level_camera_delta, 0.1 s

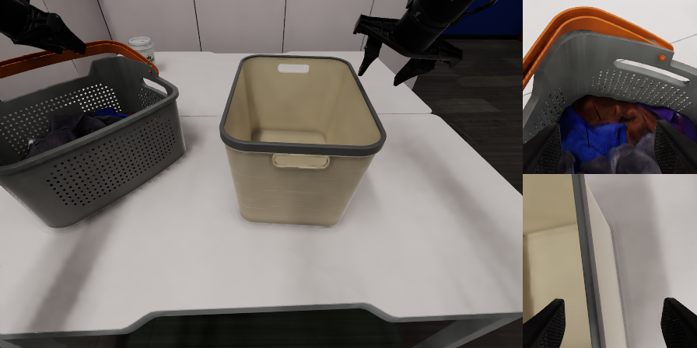R 217 179 455, -11 87 48, 95 23 -22, 59. L -377 165 532, 34 71 62, 92 -11 -38, 60. Camera 424, 1 69 72, 100 -1 0

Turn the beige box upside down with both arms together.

R509503489487525531486 L577497494483473462501
